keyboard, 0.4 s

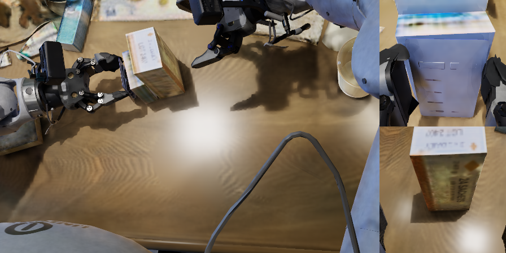R -154 680 294, -92 34 -20, -22 0 98, 100. L -302 769 261, 97 13 21, 21 1 -98, 56. Camera 851, -21 96 20, 98 21 0

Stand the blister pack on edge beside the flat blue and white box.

L> d1 f1 x5
